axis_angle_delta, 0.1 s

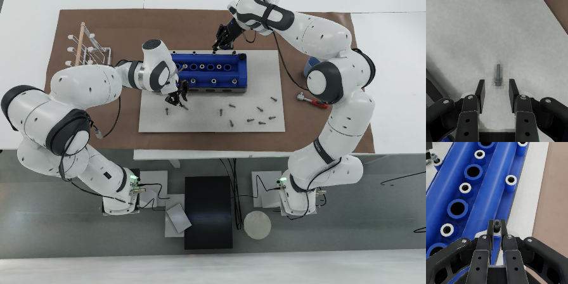R 586 -31 131, -19 64 -74, 96 28 -1, 12. L 344 123 56, -19 -20 -96, -79 61 3, 33. Camera -181 -22 1149, 29 0 -96, 0 -100 0

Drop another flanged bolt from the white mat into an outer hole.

right position: 0.0 0.0 0.0; gripper: 0.0
left position: -0.9 -0.1 -0.6; rotation: -0.90 0.43 -0.08 6.6; gripper: 3.3
